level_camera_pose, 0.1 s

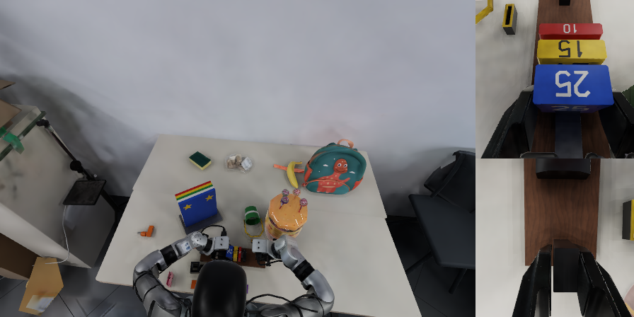R 123 999 323, -42 91 4, 9 0 100, 14. L -8 1003 336, 77 63 -8, -10 0 -99, 45. Camera 1030, 2 77 64, 100 -3 0
R531750331458591504509500600014 L498751334577563492490500401045

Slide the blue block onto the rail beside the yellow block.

R531750331458591504509500600000 L498751334577563492490500401041
